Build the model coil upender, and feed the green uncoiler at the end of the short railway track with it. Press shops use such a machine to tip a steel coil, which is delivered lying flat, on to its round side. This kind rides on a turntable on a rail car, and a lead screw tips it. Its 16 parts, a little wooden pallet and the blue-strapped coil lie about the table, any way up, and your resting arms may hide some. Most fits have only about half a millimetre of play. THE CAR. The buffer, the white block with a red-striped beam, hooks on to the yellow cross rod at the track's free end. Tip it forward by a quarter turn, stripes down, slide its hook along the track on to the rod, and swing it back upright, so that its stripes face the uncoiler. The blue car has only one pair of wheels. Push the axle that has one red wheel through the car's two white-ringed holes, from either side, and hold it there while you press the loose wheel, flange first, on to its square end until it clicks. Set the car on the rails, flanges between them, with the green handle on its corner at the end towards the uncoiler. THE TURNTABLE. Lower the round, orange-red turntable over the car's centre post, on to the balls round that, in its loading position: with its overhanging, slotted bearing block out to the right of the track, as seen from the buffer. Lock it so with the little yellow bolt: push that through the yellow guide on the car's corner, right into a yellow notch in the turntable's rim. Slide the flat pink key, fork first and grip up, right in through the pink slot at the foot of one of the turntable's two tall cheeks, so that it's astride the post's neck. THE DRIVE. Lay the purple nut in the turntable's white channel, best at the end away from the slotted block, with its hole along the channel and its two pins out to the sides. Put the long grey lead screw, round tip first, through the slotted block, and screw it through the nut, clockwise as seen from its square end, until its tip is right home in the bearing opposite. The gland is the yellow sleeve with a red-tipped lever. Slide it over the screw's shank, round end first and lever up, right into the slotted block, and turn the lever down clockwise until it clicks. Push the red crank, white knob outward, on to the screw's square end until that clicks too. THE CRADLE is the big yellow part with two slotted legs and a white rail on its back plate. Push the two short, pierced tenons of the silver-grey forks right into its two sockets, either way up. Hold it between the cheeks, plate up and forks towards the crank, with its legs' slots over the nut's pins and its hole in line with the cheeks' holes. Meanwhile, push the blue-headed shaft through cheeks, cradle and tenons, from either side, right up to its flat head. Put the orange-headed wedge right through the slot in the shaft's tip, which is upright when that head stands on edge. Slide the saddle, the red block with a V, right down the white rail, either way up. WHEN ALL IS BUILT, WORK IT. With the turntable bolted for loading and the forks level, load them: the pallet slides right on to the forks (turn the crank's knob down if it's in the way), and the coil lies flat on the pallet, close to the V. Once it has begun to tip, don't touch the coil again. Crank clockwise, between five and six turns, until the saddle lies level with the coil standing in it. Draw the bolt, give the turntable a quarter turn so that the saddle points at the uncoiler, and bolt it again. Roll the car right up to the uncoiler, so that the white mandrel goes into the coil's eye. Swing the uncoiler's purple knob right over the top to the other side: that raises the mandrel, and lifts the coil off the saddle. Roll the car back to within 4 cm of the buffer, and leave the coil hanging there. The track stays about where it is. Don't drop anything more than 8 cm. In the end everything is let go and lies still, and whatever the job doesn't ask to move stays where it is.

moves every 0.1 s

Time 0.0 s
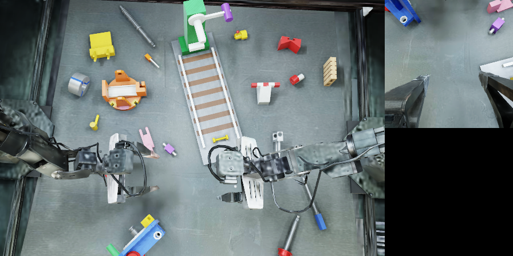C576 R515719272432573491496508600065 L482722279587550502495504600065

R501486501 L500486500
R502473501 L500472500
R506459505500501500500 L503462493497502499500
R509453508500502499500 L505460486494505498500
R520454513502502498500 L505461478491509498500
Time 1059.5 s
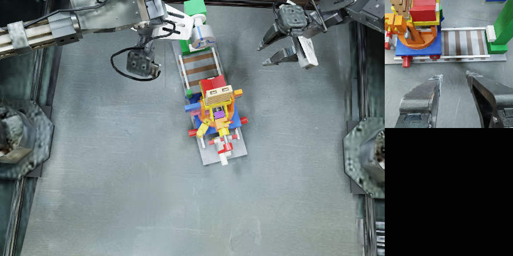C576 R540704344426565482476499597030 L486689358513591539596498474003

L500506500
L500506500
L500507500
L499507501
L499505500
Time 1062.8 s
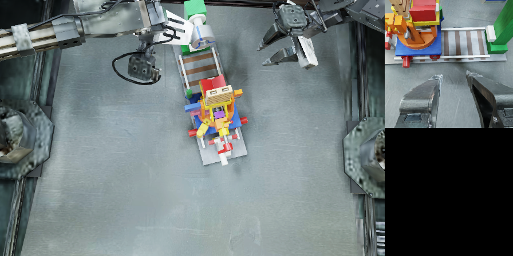C576 R540704344426565482476499597030 L486693358513591539596498473003

L499476499
L496468497
L487463490501500498527
L478462484501500498527
L472470477501501498516
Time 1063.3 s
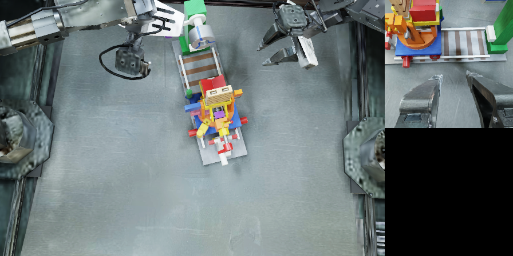C576 R540704344426565482476499597030 L480681355513591540597497474028

L470480472
L471488472
L472494475
L475499478
L479501481
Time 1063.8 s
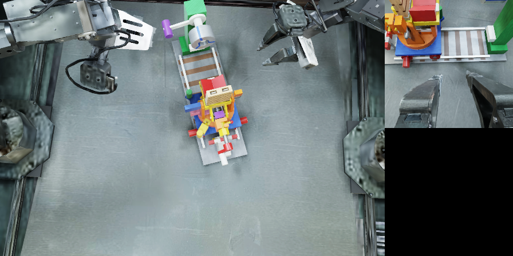C576 R540704344426565482476499597030 L468676346514591539596497473029

L483502484
L486502486
L491503491
L494503492
L494505493
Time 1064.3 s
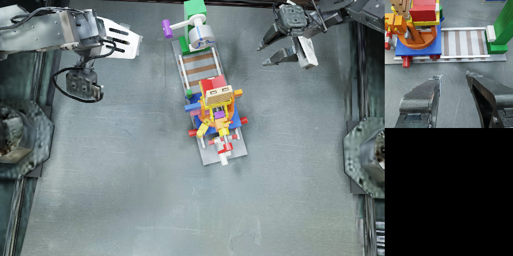C576 R540704344426565482476499597030 L463676342514591539596497473029

L494504492
L494504492
L494504492
L494504492
L496505494
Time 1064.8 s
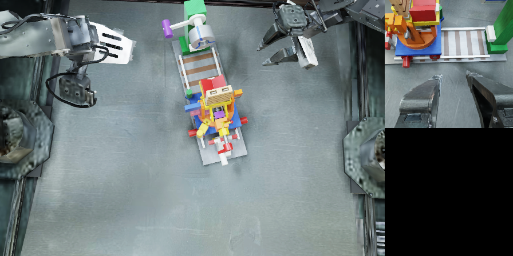C576 R540704344426565482476499597030 L460676339515591539596496473029

L499504496
L500503497
L500504498
L500503498
L500504497
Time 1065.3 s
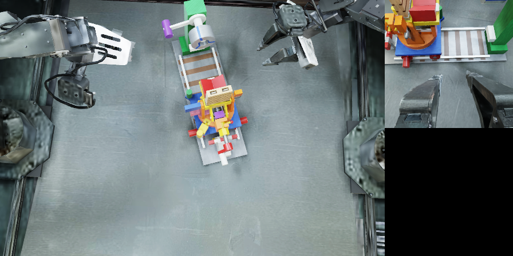C576 R540704344426565482476499597030 L460676339515591539596496473029

L500503498
L501503498
L500503498
L500503498
L500503498
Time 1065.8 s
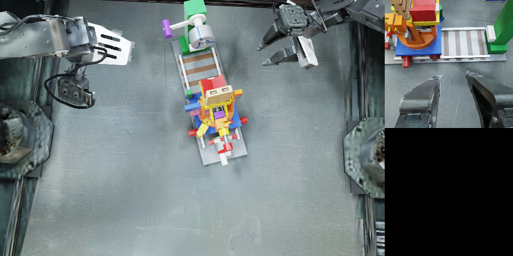C576 R540704344426565482476499597030 L459676339515591539596496473029

L501503498
L501503498
L501503498
L501503498
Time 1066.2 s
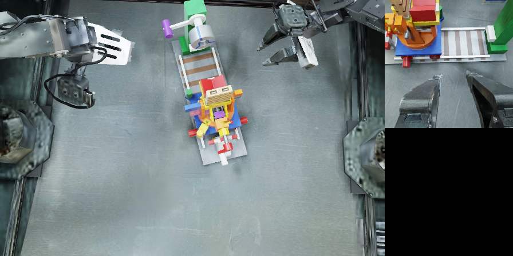C576 R540704344426565482476499597030 L459676339515591539596496473029

L501503498
L501504498
L501503498
L501503498
L500503498
L500503498
L501503498
L501503498
L501503498
L501504498
L501503498
L501504498
L501503498
L501503498
L501504498
L501503498
L501503498
L501503498
L501503498
L501503498
L501503498
done
